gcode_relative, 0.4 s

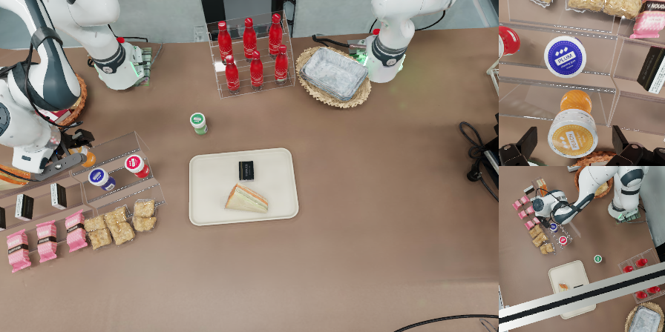R 436 -8 224, -25 -12 -96, 46 -89 -1, 89. Camera 859 542 1054, -38 -3 -92, 4 100 -5

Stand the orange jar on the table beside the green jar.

G91 G1 X0.1 Y0.1 Z0.5 A0.0 B0.1 C-0.1 S48.9
